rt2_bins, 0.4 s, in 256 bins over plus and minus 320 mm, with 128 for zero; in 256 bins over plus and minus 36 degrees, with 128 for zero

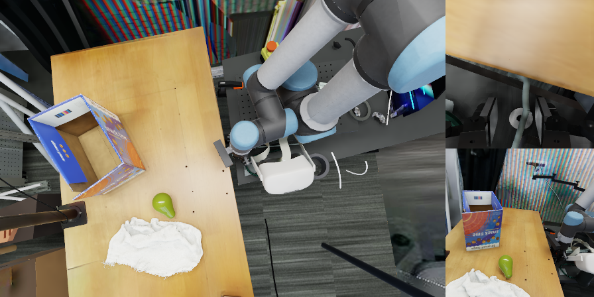R 183 190 -59, 0 0 -100, 39 -92 0, 31. Camera 254 340 899, -1 -17 -98, -100 8 0

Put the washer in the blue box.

0 128 128 128 128 128 129 160
